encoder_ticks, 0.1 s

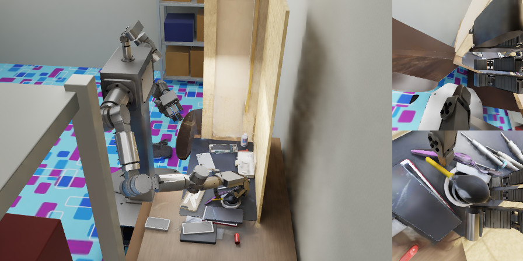R joints -68 52 -143 82 145 -8 63, 519 -318 35, -9 -6 -99, -97 -22 10, 97, tips -59 -40 149, -90 -151 147, -66 -170 144, -6 -90 64. L joints -35 -51 -94 130 -133 -47 -40, 181 204 111, 22 -2 -98, 71 -68 17, 21, tips -57 92 118, -57 116 114, -34 141 123, -11 105 31. Camera 494 -1623 1291, -8 82 -56, 99 10 0
1269,2635,422,2984,3697,1959,2762,97,-59,-40,149,-90,-151,147,-66,-170,144,-6,-90,64,1646,1469,976,3531,533,1514,1598,21,-57,92,118,-57,116,114,-34,141,123,-11,105,31

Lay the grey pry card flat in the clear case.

1284,2632,415,2964,3691,1926,2768,93,-59,-43,149,-88,-147,147,-64,-167,144,-6,-90,64,1646,1469,976,3531,533,1514,1598,22,-57,93,118,-57,115,114,-34,141,123,-11,105,31
